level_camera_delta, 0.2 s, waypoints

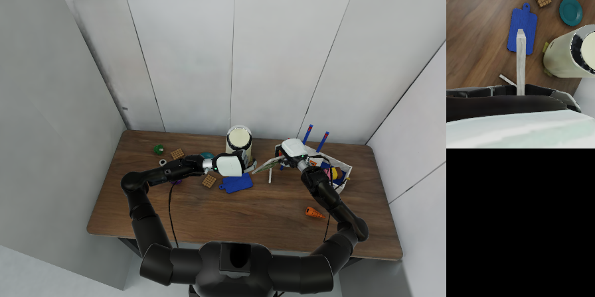R 241 961 606, -39 92 10, -42 -27 86, 9, tips -41 141 166, -39 173 162, -32 123 99, -54 126 97, -74 129 93. L 104 892 560, 66 44 61, 75 -41 -52, 36, tips 11 125 180, 13 183 175, 16 127 110, 35 129 106, 53 131 102. Camera 1165, 0 82 57, 100 0 0

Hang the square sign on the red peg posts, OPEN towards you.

R504482494515509497491t500500500i500500500 L478484507488489487509
